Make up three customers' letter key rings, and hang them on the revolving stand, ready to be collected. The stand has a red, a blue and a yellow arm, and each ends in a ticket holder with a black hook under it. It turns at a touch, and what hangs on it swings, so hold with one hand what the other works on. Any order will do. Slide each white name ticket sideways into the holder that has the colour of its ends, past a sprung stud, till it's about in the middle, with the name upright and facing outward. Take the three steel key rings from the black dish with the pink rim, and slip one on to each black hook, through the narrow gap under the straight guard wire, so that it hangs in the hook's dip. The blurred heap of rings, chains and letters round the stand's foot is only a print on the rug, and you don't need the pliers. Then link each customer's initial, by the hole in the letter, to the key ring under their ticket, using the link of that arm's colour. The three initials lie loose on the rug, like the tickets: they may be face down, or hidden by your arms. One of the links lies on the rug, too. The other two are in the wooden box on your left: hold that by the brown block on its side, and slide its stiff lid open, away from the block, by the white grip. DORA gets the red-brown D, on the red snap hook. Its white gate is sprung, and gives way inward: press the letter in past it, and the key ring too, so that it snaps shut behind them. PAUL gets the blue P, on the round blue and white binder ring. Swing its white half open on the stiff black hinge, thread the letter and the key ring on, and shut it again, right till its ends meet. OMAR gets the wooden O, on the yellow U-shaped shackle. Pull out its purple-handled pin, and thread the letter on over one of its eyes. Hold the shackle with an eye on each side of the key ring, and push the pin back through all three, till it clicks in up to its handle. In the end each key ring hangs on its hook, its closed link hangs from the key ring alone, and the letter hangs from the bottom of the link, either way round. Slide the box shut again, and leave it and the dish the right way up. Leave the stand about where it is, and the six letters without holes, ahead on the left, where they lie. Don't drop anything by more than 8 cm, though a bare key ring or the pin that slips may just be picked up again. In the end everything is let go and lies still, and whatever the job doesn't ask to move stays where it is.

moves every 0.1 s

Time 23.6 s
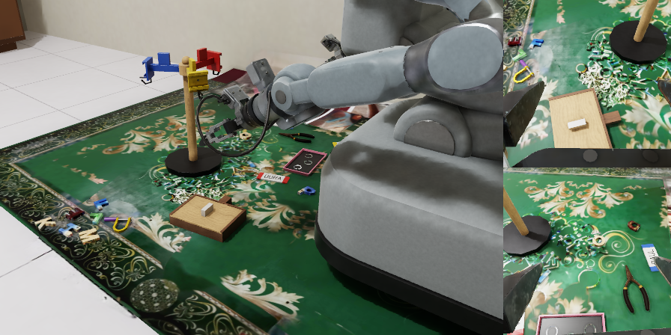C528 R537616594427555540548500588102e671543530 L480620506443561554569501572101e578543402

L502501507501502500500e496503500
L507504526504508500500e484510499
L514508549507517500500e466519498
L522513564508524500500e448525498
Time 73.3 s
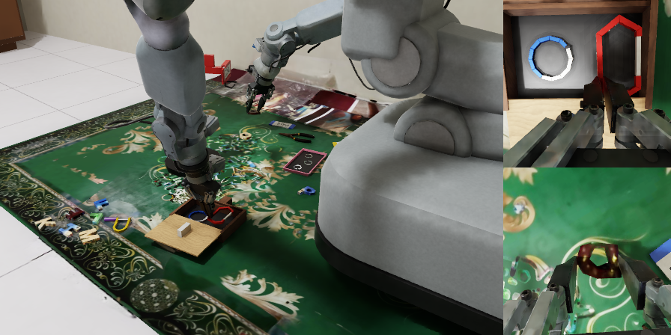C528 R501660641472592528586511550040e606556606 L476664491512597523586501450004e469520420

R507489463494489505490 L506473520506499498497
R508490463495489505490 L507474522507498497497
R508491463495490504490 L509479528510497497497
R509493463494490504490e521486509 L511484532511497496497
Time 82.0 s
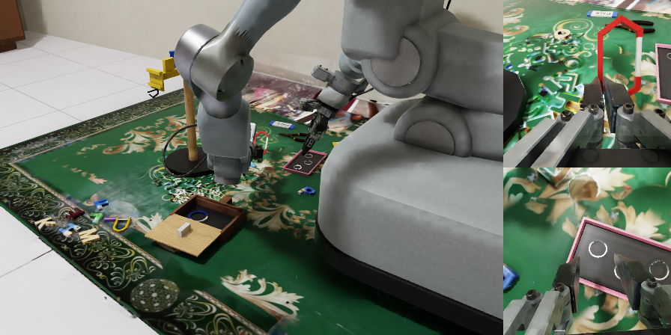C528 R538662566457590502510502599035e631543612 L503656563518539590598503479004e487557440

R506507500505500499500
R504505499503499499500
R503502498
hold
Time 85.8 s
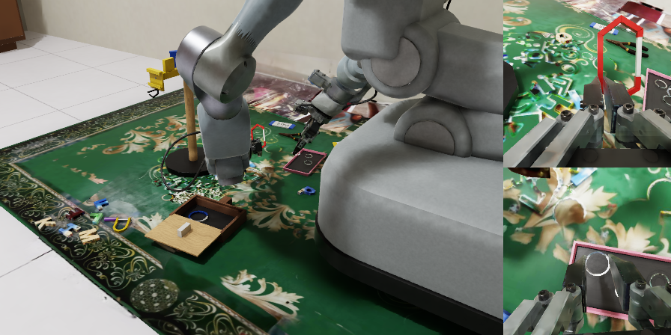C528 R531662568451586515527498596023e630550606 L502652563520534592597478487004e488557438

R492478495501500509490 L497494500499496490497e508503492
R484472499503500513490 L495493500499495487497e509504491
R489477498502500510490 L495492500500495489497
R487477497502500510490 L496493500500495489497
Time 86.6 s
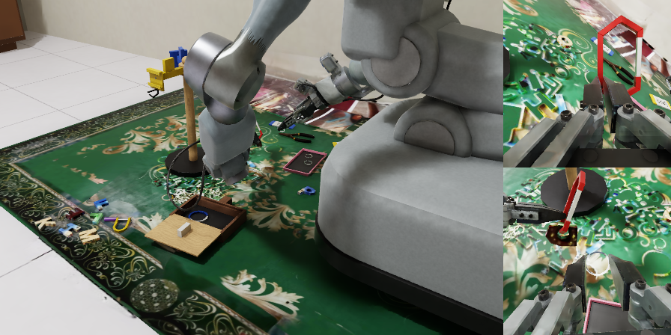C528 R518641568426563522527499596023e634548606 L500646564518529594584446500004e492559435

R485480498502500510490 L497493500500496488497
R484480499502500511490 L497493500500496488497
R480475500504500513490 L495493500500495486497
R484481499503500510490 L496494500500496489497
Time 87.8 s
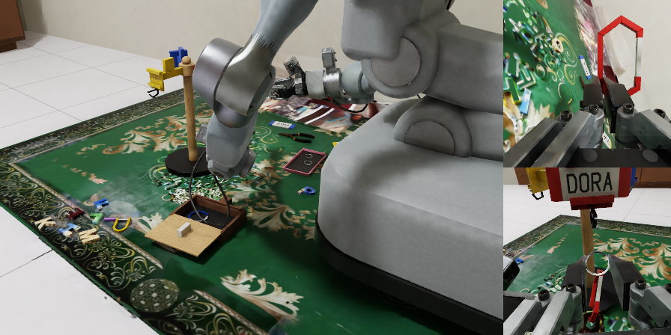C528 R497613566406519527527499596023e629556601 L496638565513521597542410513004e496560430

R485483495501500505490 L496493500500496489497
R492492499 L496492500500495488497
R497497501 L494491501500494484497
R498498501 L495490501500494482497
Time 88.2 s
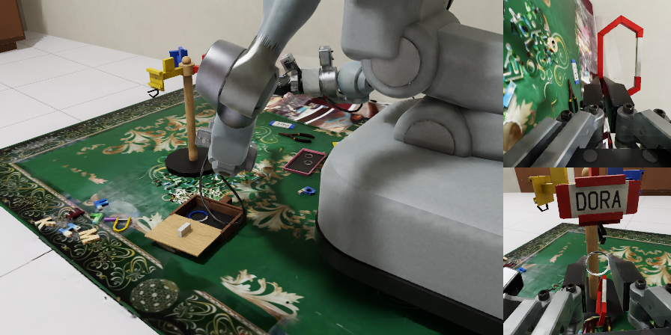C528 R494611565405516527527499596023e627557600 L494635565510518598521403516004e497560429

R498498501 L493490501500493482497
R498499501 L496494501500496490497
R498499501 L498494501500497491497
R498499501 L496494500500496488497
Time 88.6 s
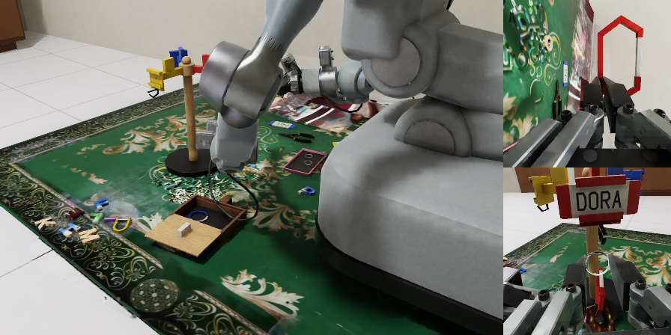C528 R494611565405516527527499596023e627557600 L493633566506517598501401517004e499560427

R498499501 L496493500500496488497
R499499501 L496493500500496489497
L496492501500495488497
L496493501500495488497
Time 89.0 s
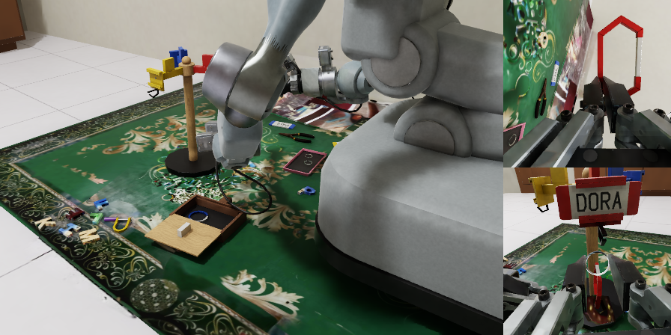C528 R494610565405516527527499596023e627557600 L491630566503517599483403517004e500560425

L498495500500498493497
L499498499
Le504501498
Le504502499
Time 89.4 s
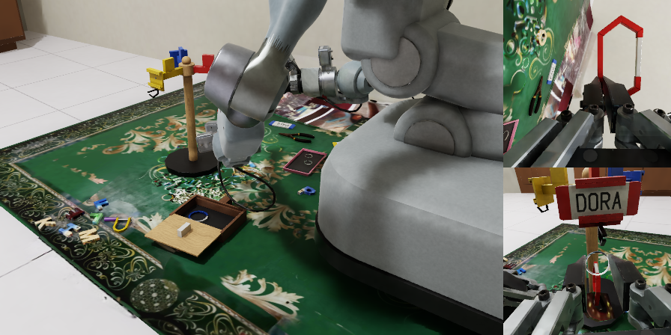C528 R494610565405516527527499596023e627557600 L491630566503517599479404517004e501560424

hold
hold
hold
R496498505500497500490
R492496510500494500490
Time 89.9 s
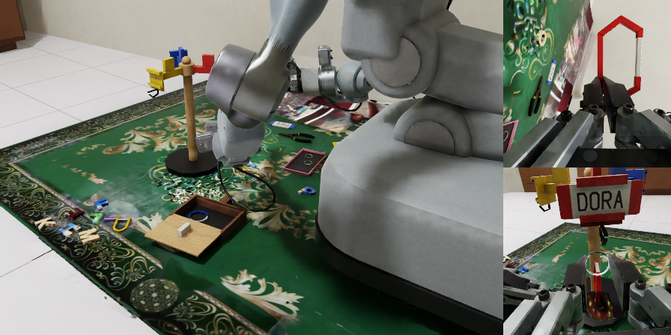C528 R493610566404516524524500597023e627556601 L490630566502517599479404517004e501560424

R491495512501495500490
R490495508500496500490
R491498504
R491498504
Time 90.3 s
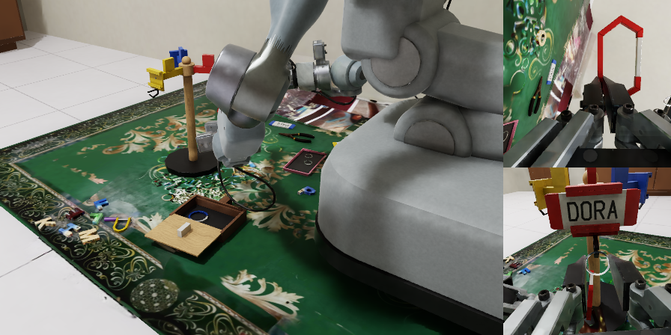C528 R490609569403516519520500598023e626553605 L491629566502517599479404517004e501560424

R495500501
R496502500
R496505501
R496504501
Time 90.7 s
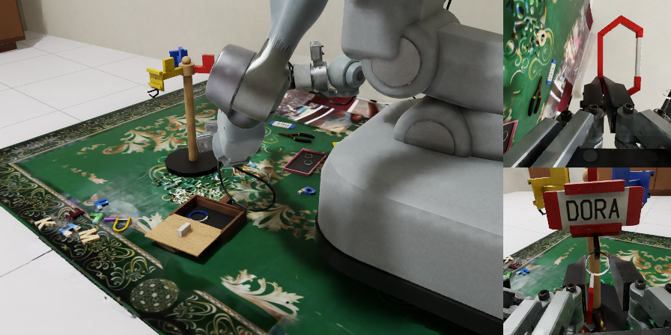C528 R488610569403516519519500598023e625554604 L491629566502517599479404517004e501560424

R496504501
R496505501
R497505501
R498503501
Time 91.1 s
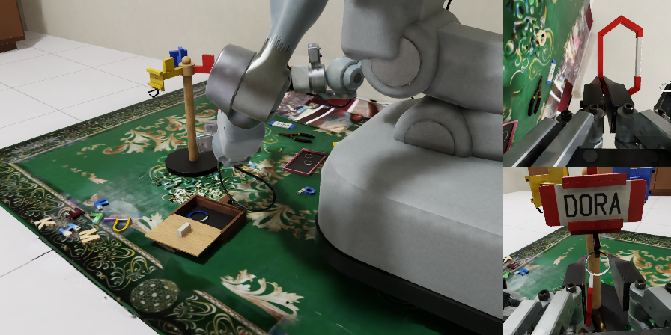C528 R487611570403516519519500598023e624555604 L491629566502517599479404517004e501560424

hold
hold
hold
L507491502500496500497
L513483504500492499497
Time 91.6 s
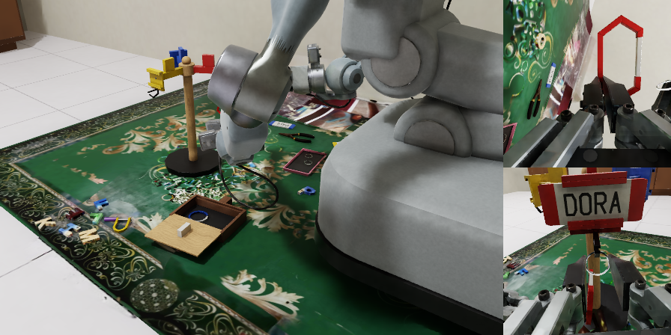C528 R487612570403516519520500598023e624555604 L491628567498517598479404517004e502560423

L515480504500494498497
L509483503500497499497
L499485502
L498487501
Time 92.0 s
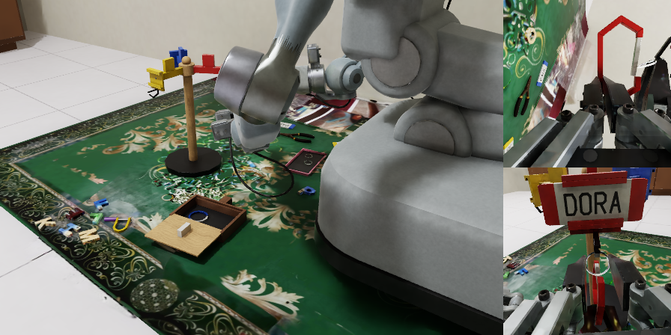C528 R487612570403516519520500598023e624555604 L495622568494518598477404516004e504559420

L497492500
L498497500
hold
hold
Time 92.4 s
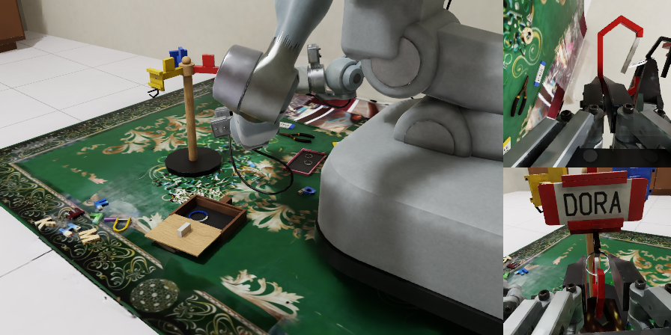C528 R487612570403516519520500598023e624555604 L495620568494517598477404516004e504559420

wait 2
L496501500
L493502501
L493501501
L493501502
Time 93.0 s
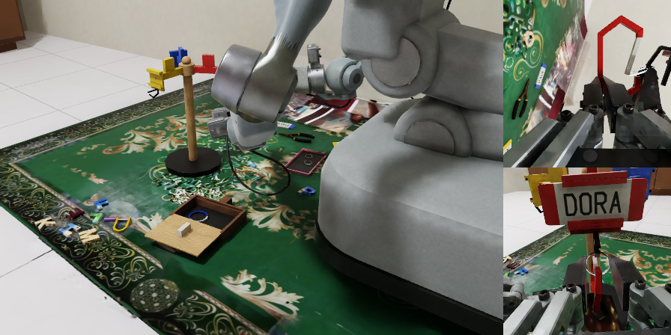C528 R487612570403516519520500598023e624555604 L493621568494518598477404516004e504559420

L493501502501499500497
L494501501
L497501500
hold
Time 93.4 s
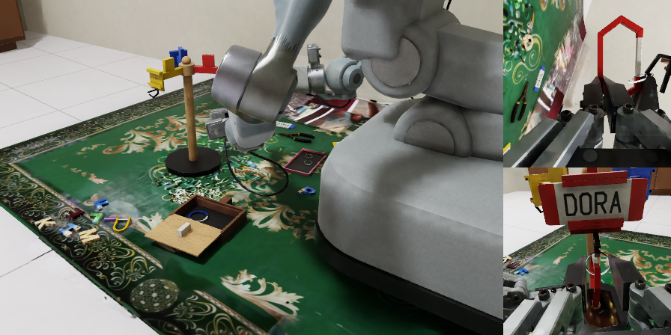C528 R487612570403516519520500598023e624555604 L491621568493517598477404515004e504559420

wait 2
L506498500
L513497499
L518497497
L517498496
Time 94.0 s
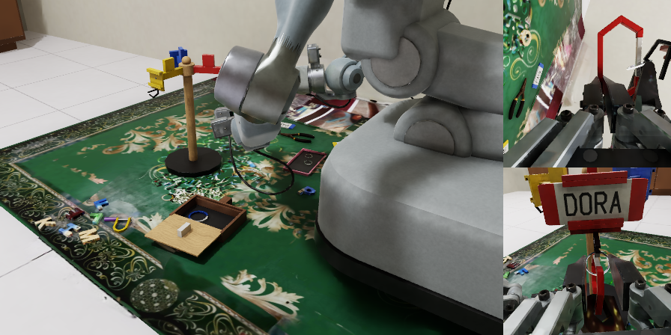C528 R487612570403516519520500598023e624555604 L495620568493516598477404514004e505559420

L514498497
L509499499
L508500499
L508500498
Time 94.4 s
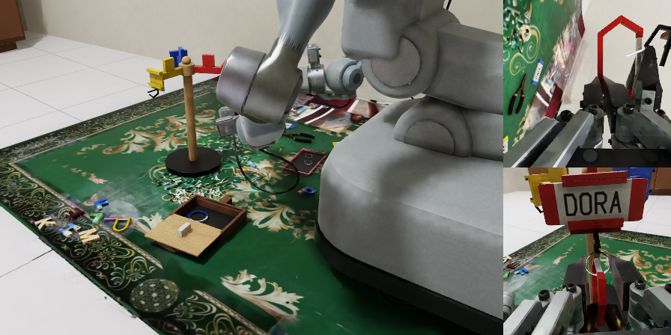C528 R487612570403516519520500598023e624555604 L497619567493516598477404514004e505559419

L511499498
L511499497
L509500498
L506501498
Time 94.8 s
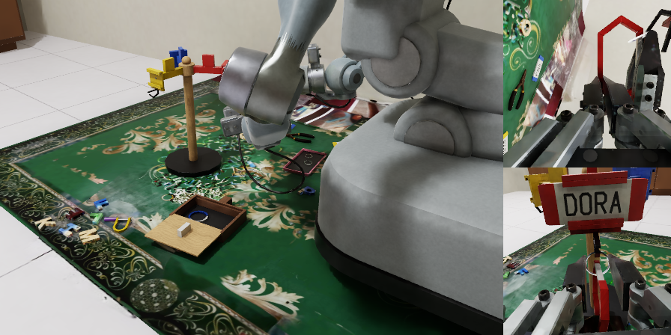C528 R487612570403516519520500598023e624555604 L500619567493516598477404514004e506559418

L504501499
L503500499
L503500499
L502501499
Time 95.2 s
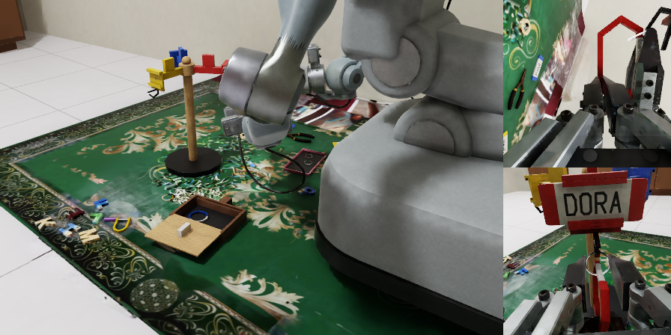C528 R487612570403516519520500598023e624555604 L500619567493516598477404514004e506559418

L502502499
L502501499
L502501499
L502501499
L502501499
L502501499
L502501499
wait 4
R500500499500500500516
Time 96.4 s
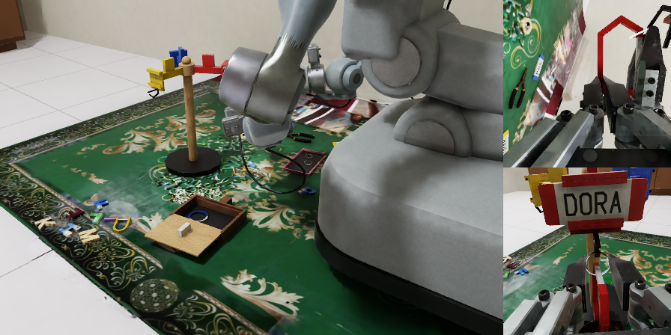C528 R487612570403516519520500598023e624555604 L501619567493517598477404515004e506559417

R500500499500500500516
R500500500500500500513
hold
hold
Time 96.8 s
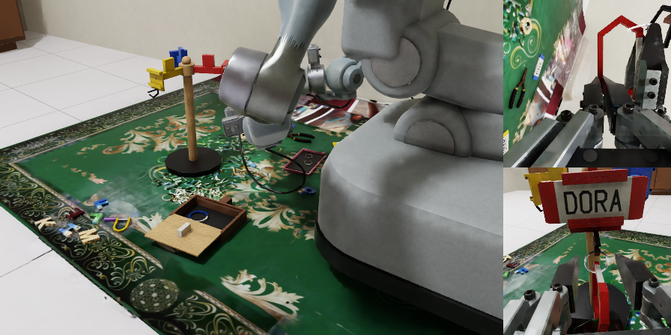C528 R487612570403517519520500598037e624554604 L501619567493517598477404515004e506559417

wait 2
R511497498
R522495496
R528495493
R527495492
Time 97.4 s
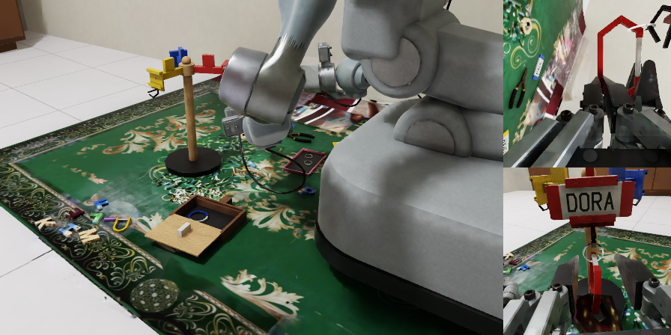C528 R495610568403516520520499598037e629552605 L501619567493517598477404515004e506559418

R516496495 L497503500499501508497
R506499497 L495506500499503517497
R500498499 L492508500499503519497
L491509500499502519497
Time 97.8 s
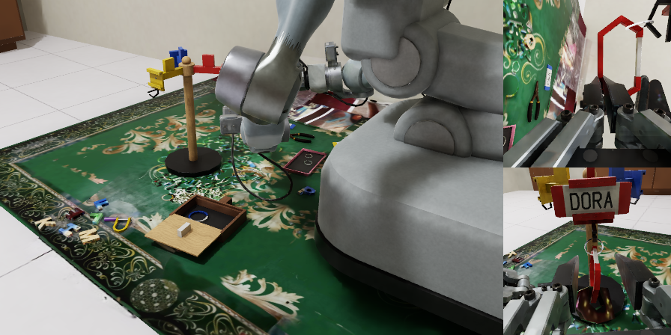C528 R498610568403517519519500598037e631551605 L500621566493517598496401517004e505559419

L492507500499503519497
L491507500499503519497
L489507500499504519497
L490507500499505519497
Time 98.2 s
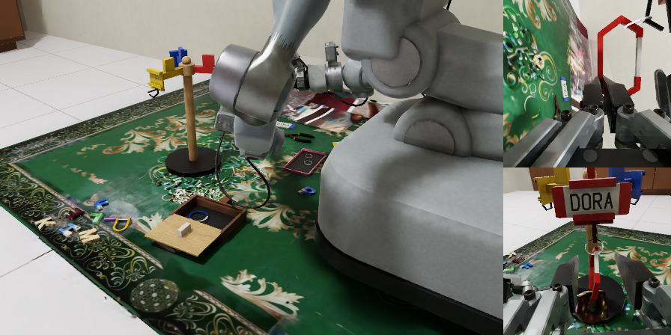C528 R498610567403517519520500598037e631551605 L497624566494516599528406517004e502559421

L489506500499504519497
L489507499499504519497
L489507499499505519497
L489505499499505519497
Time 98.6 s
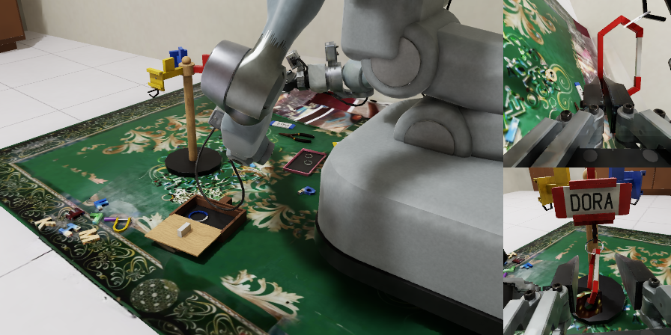C528 R498610567403516519520500598037e631551605 L494626566497516599554417515004e499558423

L489504499499506519497
L490504499498506519497
L489503499498506519497
L490502499499506518497
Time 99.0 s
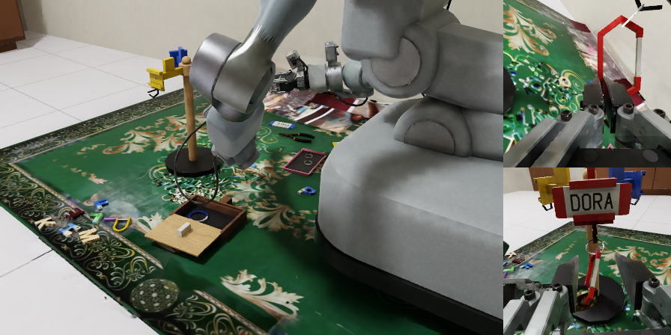C528 R498610567403516519520500598037e631551605 L491628565502517598576436510004e495556425

L489502499499507518497
L489502499499507518497
L487501499499507518497
L488501499498508518497
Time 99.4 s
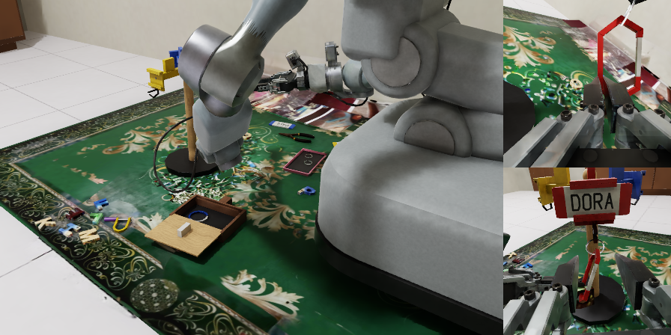C528 R498610567403516519520500598037e631551605 L489628565507519598589455502004e491554426

Re503502496 L488500499498508518497
Re503502496 L488500499499508518497e494495501
L492500500500504511514e499499500
L494501500500500503513
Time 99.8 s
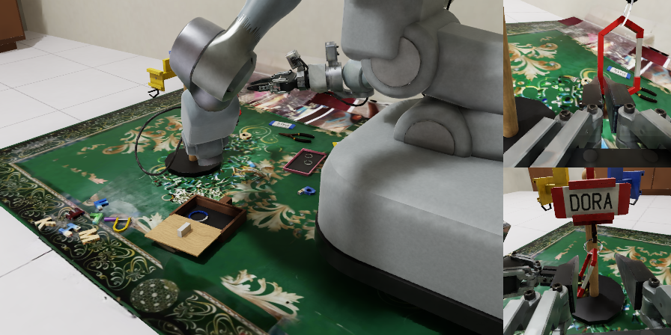C528 R498610568403516520520500598037e632551604 L485628564512523597597476494009e488552427

L499501500500500500510
hold
hold
hold
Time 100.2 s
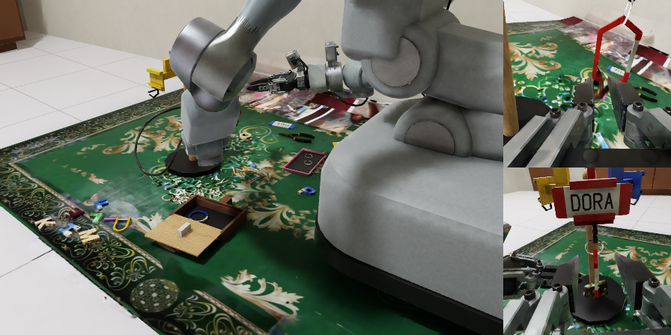C528 R498610567403516519520500598037e632551604 L485628564512523597597476494015e488552427

hold
hold
hold
L499498495
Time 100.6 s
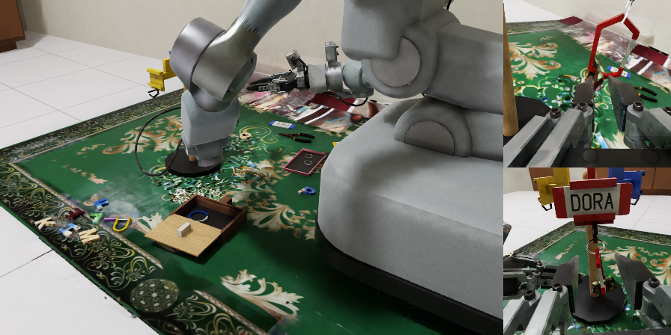C528 R498610567403516519520500598037e632551604 L485628564512523597597476494015e488552427

L498497490
L498498488
L500499493
L501498495
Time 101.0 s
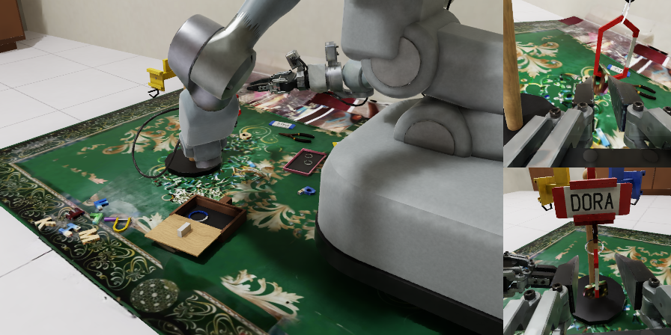C528 R498610567403516519520500598037e632551604 L484628561512523597597476494015e488550425

L500498493
L499498492
L500498492
L500498492e506499491
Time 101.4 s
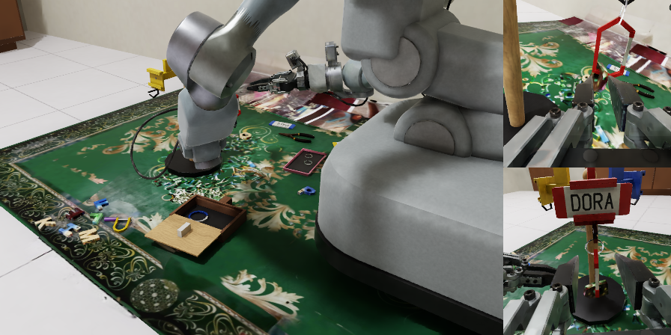C528 R498610567403516519520500598037e632551604 L484627558512523597597476493015e488549423

L500499495e507501493
L499500498
hold
hold
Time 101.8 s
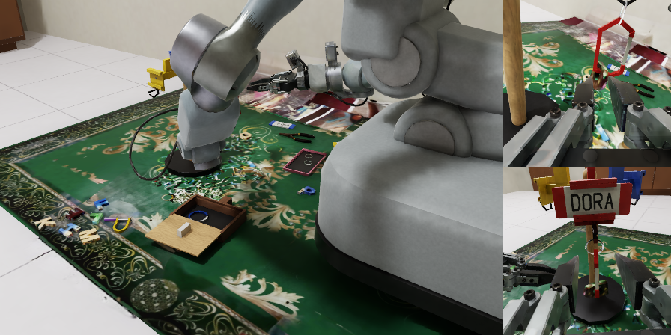C528 R498610567403516519520500598037e632551604 L483627557512523597597476494015e490549421

hold
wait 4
R512506507500501498515 L507493496498495500517
R525511514499502495515 L514486492496491501517
R532515518498503494511 L523481490496490501512
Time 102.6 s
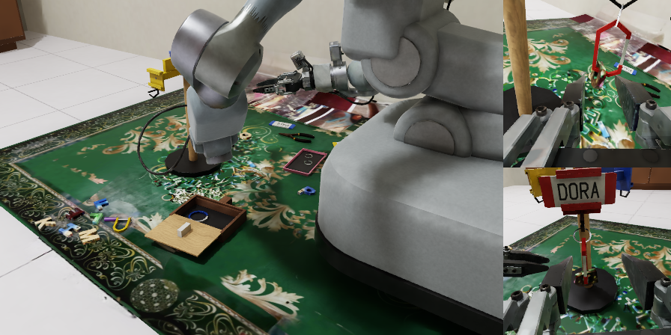C528 R502612570404520521521499598049e634549605 L484625555504526596597478502029e490547417

R520508510498502497500 L518485495499494500500
R518510512499502496500 L516484497499495499500
R522513518498502495500 L509481495497491501500
R527516523498502494500 L514475495497490501500
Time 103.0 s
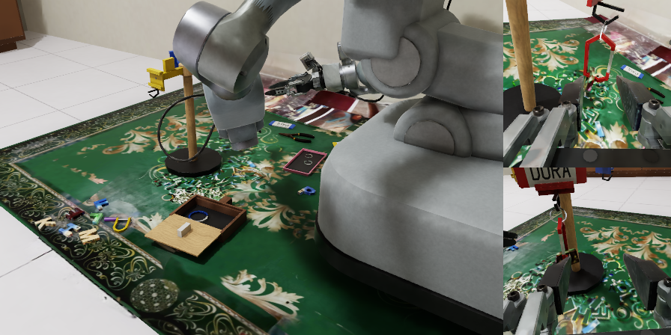C528 R512617578407527523524501597052e639543608 L490618553490531595597480517032e492543410

R517510513499501496500 L513482499499494499500
R515510514499501496500 L510481501498494499500
R518514520498502495500 L504479500496491501500
R522517528499503494500e512485504 L508470501497490501500
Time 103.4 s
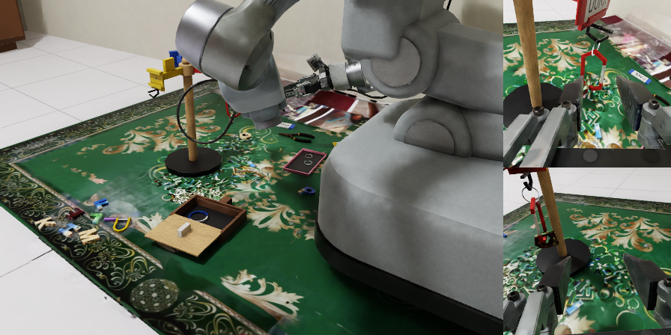C528 R519622585409534525527501596052e642538610 L492611552479535591594482529032e494541407

R513510518499502496500e509492500 L507480501499494500500
R511511520499502496500 L505480503499494500500
R513515525499502495500 L499479503497490501500
R517518532499503494500 L503470508497490501500
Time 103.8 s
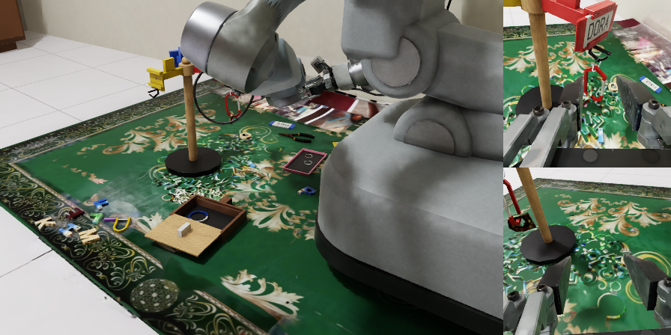C528 R524628593413541526529502596052e645534611 L493603553467539586590485541032e496542407

R510509522500502497500 L503480506499494500500
R508509522500501497500 L500480507499494500500
R510514526499502495500 L494481506497491501500
R513517536500503494500 L496473511498490501500
